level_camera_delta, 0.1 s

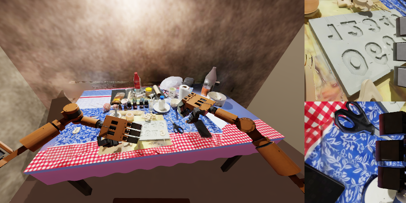R 238 501 511, 3 99 -13, -21 -12 -97, 42, tips -133 -54 130, -144 -102 127, -120 -130 127, -97 -155 115. L -171 581 411, -8 87 49, 83 -21 51, 73, tips -132 54 133, -165 135 128, -141 164 126, -115 189 115. Base. Camera 637, 0 57 82, 100 -1 0

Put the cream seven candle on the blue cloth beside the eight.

R500500500500500500499t500500500i500500500m500500500r501501500 L500502502501502499499t500501499i501499500m500500500r501499500
